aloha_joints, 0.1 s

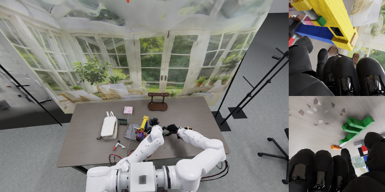R joints -29 -31 -23 -74 -15 -24 -31, 441 -233 55, -17 63 -76, -96 -28 -3, 43, tips -27 -123 209, -13 -172 203, -10 -118 108, 4 -116 106, 15 -113 97. L joints -109 106 142 -97 133 -28 -76, 426 -77 237, 17 48 -86, 95 -32 1, 22, tips -12 143 196, -3 159 184, -8 128 111, 4 125 96, 20 119 86. Camera -103 -8 1268, 65 -3 -76, -5 -100 -1
[-1.904, 1.849, 2.483, -1.686, 2.314, -0.484, -1.332, 0.24, -0.012, 0.143, 0.196, -0.003, 0.159, 0.184, -0.008, 0.128, 0.111, 0.004, 0.125, 0.096, 0.020, 0.119, 0.086, -0.499, -0.546, -0.403, -1.284, -0.267, -0.421, -0.538, 0.44, -0.027, -0.123, 0.209, -0.013, -0.172, 0.203, -0.010, -0.118, 0.108, 0.004, -0.116, 0.106, 0.015, -0.113, 0.097]

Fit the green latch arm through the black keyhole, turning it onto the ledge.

[-1.904, 1.849, 2.483, -1.686, 2.314, -0.484, -1.332, 0.27, -0.012, 0.143, 0.196, -0.003, 0.158, 0.183, -0.008, 0.128, 0.111, 0.004, 0.125, 0.096, 0.020, 0.119, 0.086, -0.501, -0.554, -0.405, -1.279, -0.270, -0.418, -0.541, 0.46, -0.027, -0.123, 0.209, -0.013, -0.172, 0.203, -0.010, -0.118, 0.108, 0.004, -0.116, 0.107, 0.015, -0.113, 0.096]
